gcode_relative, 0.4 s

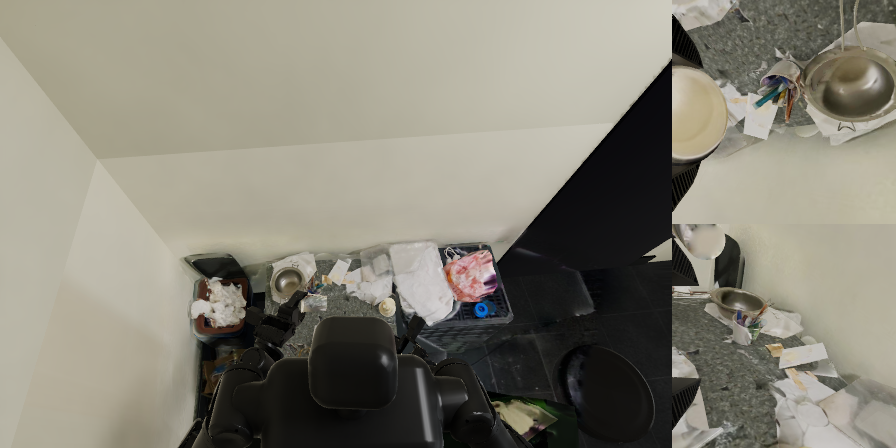R 324 -95 161, 69 58 -43, -6 -55 -83, 71. L 384 129 208, 66 -40 -64, 65 -13 75, 71. Camera -82 38 1495, 52 -2 -85, -3 -100 1

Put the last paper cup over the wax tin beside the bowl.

T1 G91 G1 X32.6 Y40.2 Z19.8 A15.6 B0.5 C-3.1 S72.1
T2 G91 G1 X0.0 Y0.0 Z0.0 A0.0 B0.0 C0.0 S63.6
